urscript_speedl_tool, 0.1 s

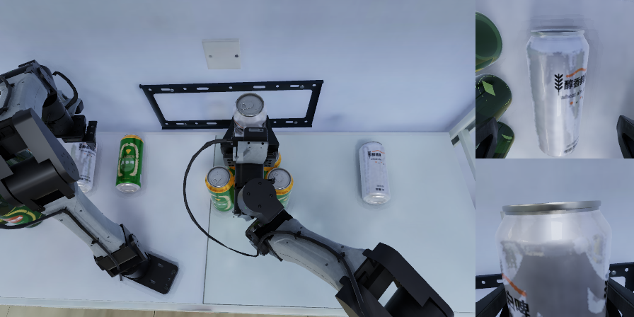R 2 520 359, 3 -20 98, 100 2 -3, 67. L -475 681 412, -17 98 -3, 98 17 11, 98. Camera 787, -4 88 47, 100 5 0

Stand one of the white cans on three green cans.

speedl(in_tool([-0.061, -0.003, -0.006, 0.00, -0.06, -0.08]), a=5) # right
rq_move(190) # right
speedl(in_tool([0.000, 0.000, 0.000, 0.00, 0.00, 0.00]), a=5) # left
rq_move(0) # left
